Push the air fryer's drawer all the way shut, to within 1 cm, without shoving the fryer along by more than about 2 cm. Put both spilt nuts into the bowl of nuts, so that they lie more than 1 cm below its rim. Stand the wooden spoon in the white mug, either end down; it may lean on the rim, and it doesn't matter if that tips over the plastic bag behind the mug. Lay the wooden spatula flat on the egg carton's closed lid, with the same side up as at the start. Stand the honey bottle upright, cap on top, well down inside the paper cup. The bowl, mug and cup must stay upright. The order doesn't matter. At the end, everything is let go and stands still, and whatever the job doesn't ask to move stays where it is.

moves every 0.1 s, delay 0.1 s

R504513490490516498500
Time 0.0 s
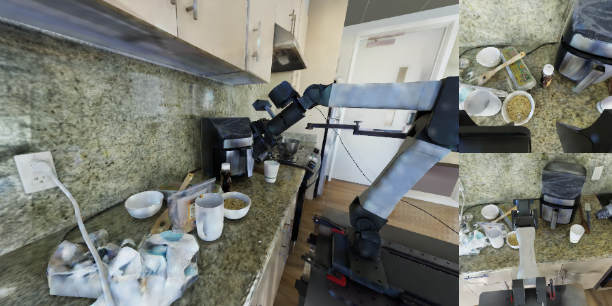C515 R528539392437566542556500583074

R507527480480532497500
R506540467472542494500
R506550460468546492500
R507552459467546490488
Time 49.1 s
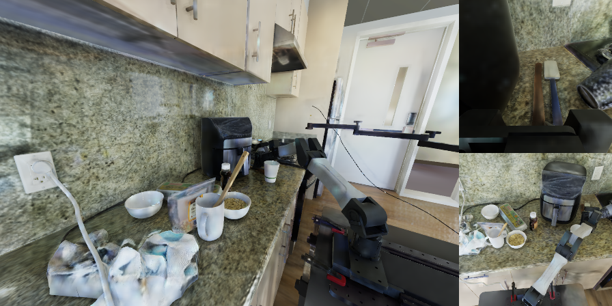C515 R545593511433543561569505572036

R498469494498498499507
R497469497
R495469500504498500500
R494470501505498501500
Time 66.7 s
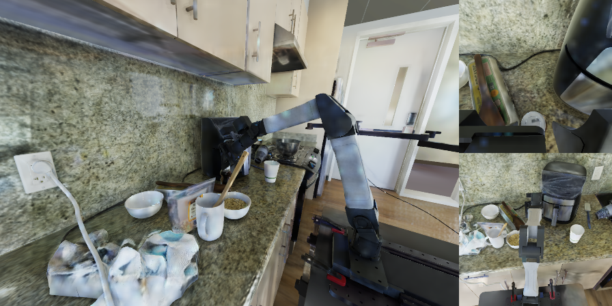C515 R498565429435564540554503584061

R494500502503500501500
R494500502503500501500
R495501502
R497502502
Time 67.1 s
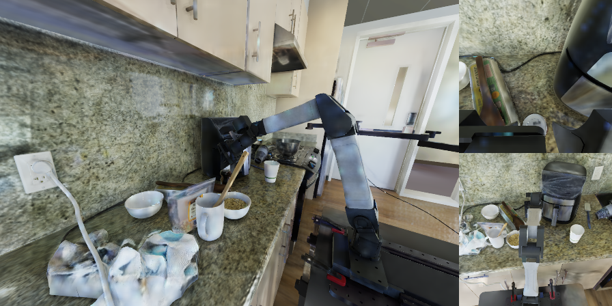C515 R497564429433563540553502584061

R500504502
R501504501
R502503500
R502502500
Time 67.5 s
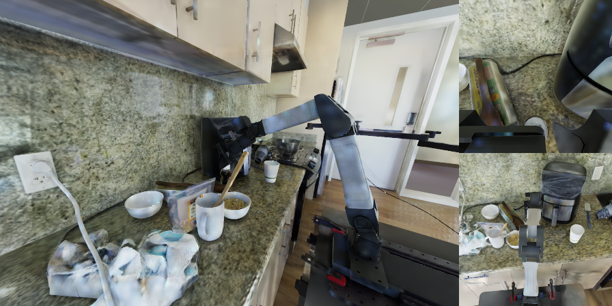C515 R496564430433562541554502584061

R502502499
R501502499
R501502499
R501502499
R501502499
R501502499
R501502499
R501502499
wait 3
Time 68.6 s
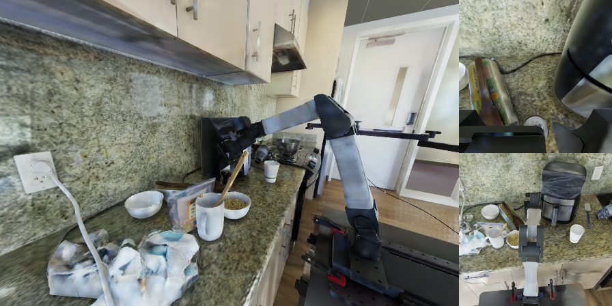C515 R496565430433562541554502584061

hold
R501500500500500500460
R501500500500500500460
R500499500500500500460
R500499499500500500464
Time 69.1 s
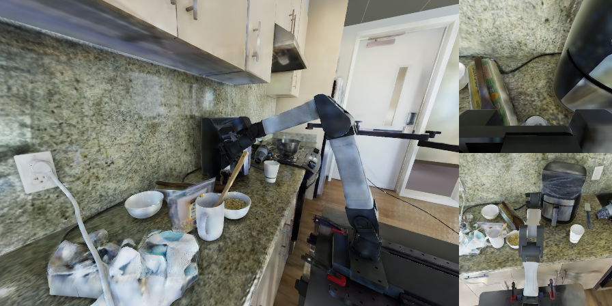C515 R496565430434562541554501584036

R500499500500500500465
R501499500500500500465
R505487498498501498490
R510474496497501496490
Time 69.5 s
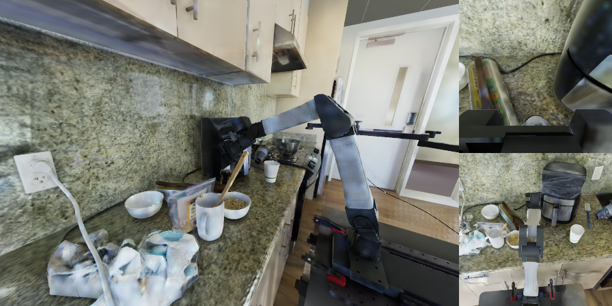C515 R496565430434562541554501584036

R532462502498507496490
R550451511502513499490
R567443519505519501490
R580435524507523502490
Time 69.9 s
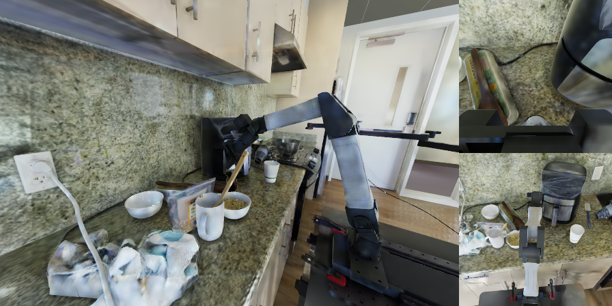C515 R505564429441570540558502582035

R580432524507526504490
R576435521507526505490
R572440519506527506490
R571445520505527506490
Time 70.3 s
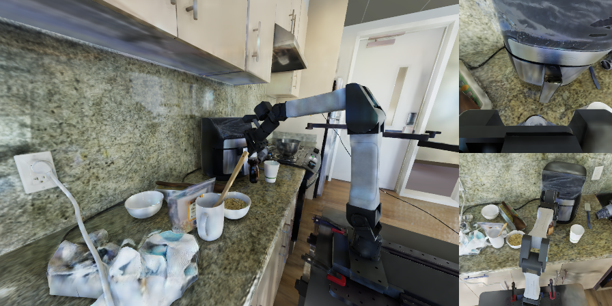C515 R531550437456570555577498564035

R567445524506527506490
R563440529509526507490
R552435529512523508490
R542435527513520508490
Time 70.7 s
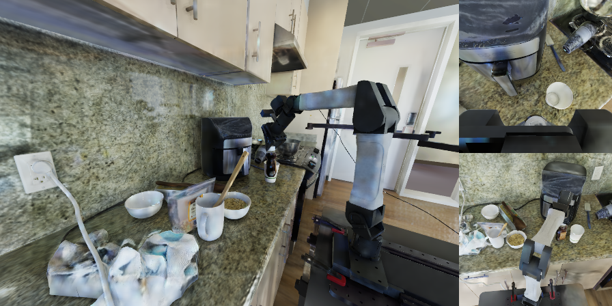C515 R553544444473572564591498541035

R532442521512516507490
R526451518511513506490
R516464512509509505490
R508473508507506504490
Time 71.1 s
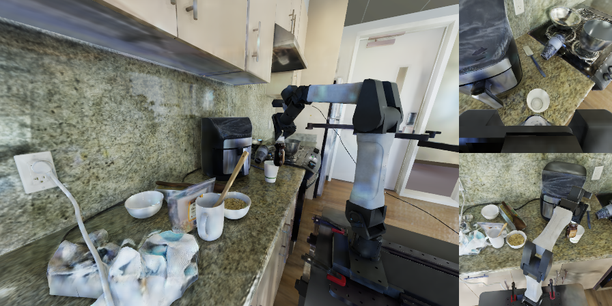C515 R564534450482567571597499526035

R502476506507503504490
R499475507507502504490
R498473508508502504490
R498472509509502505490
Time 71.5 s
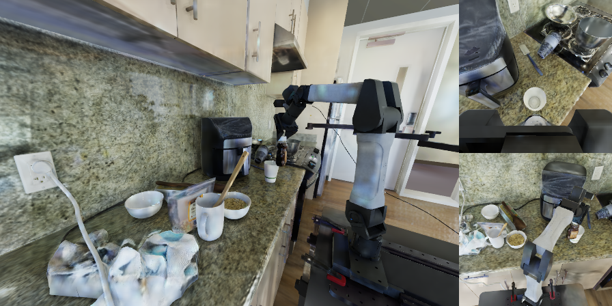C515 R566534450484569571597499524035

R499474508509502504490
R499481506507501503490
R500485505506501502490
R500487504505501502490
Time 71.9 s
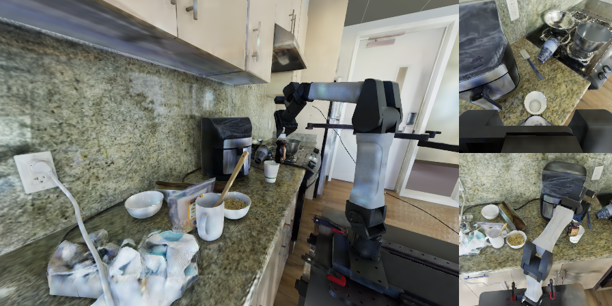C515 R565530451483566573597500522035

R501489503504500502490
R501491501503500501490
R501493499
R500495498
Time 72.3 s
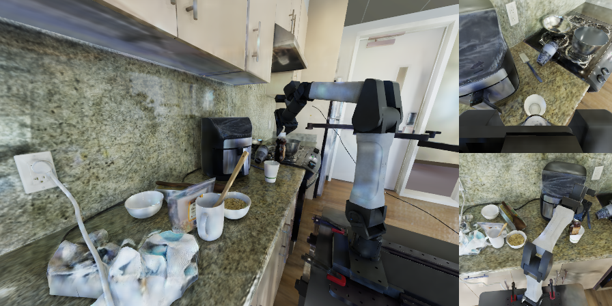C515 R566529452483564575598501521035

R499496498
R499498499
hold
R499502499
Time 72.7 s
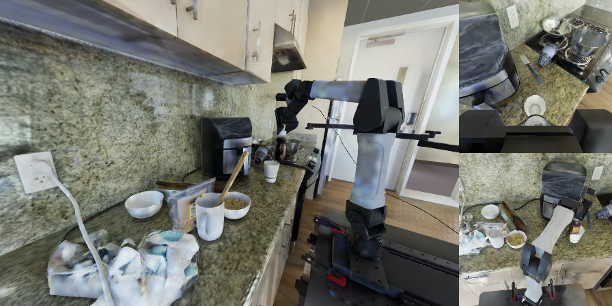C515 R566527452483562576598501521035

R499502499
R499502499
R499502499
R499502499
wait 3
R498502511
R495503523
R493503534
R492511541
R494522540495501499490
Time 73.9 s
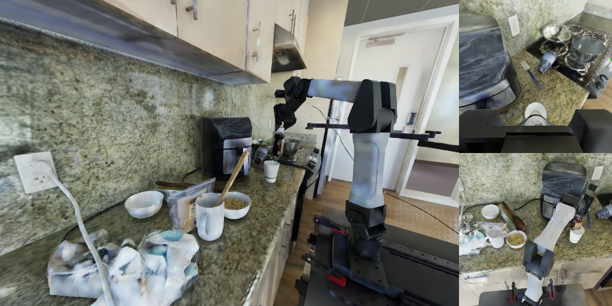C515 R564523458482559579598502521035

R495527537494500498490
R496530528495500499490
R497531521497500499490
R499533512
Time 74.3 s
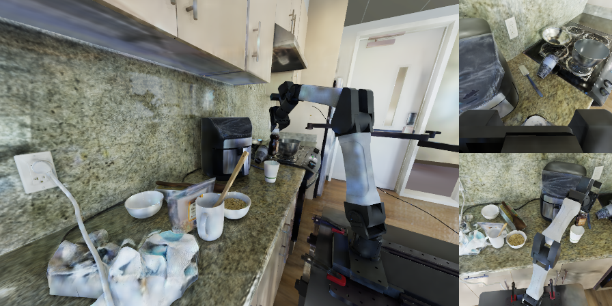C515 R562526469483559579598502520035

R499536511
R500538508
R501533506
R501529505
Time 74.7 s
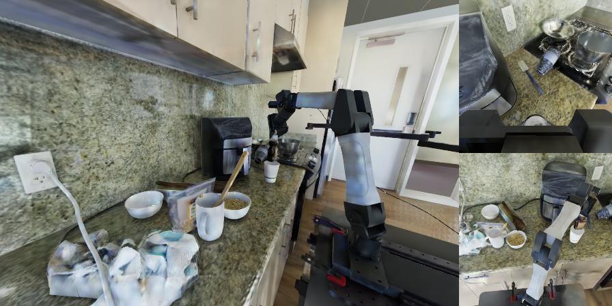C515 R561536470483562577598501520035

R501526505
R502525503
R502523501502500501490
R503519501
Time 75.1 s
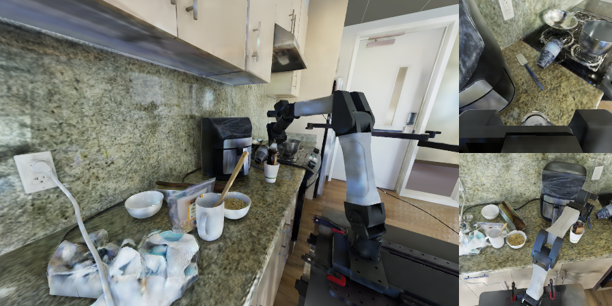C515 R561548470484563576598501520035

R502515500501500501490
R502512501
R502511501
R502512501
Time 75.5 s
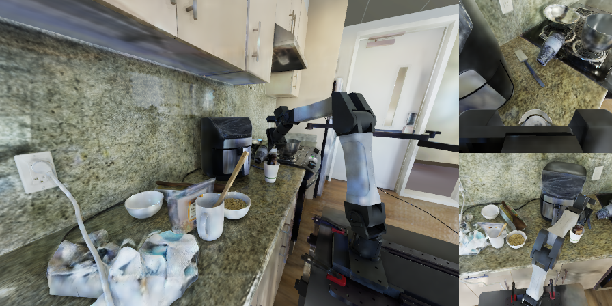C515 R561554470484563576598501520035

R502514500
R503515500
R503515500
R503510500
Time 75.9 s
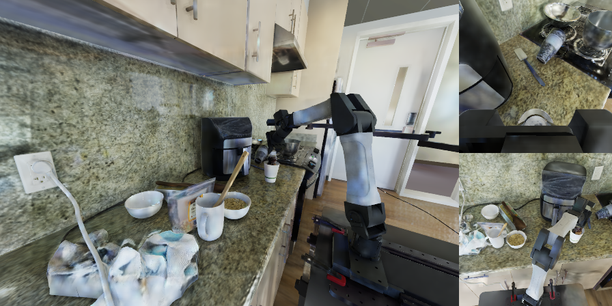C515 R561558470483563576598501520035

R503506500
R502502500
R502502500
R503503498
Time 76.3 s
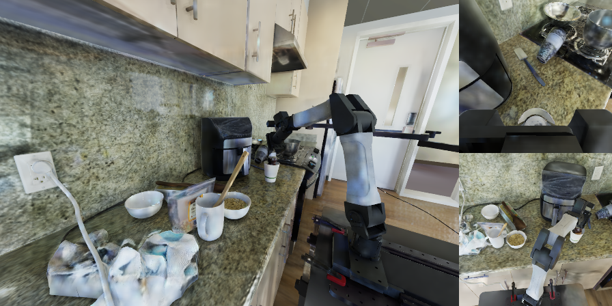C515 R561559471483562576598501520035

R503504498
R503503498
R502501499
hold
